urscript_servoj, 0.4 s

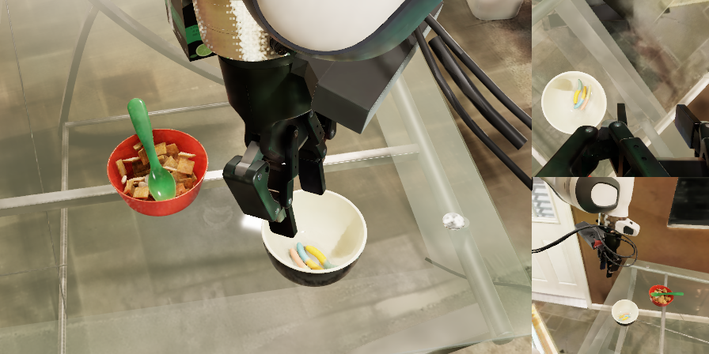R joints 0 -17 -1 -144 2 118 9, 381 0 227, -19 5 -98, 19 98 1, 50. Camera 279 406 721, 21 -64 -74, -95 -31 0
servoj([-0.0038, -0.3013, -0.0222, -2.5174, 0.0415, 2.0538, 0.1618])
rq_move(110)

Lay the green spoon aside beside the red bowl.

servoj([-0.0526, -0.1226, -0.0495, -2.3895, 0.0090, 2.1412, 0.2503])
rq_move(108)
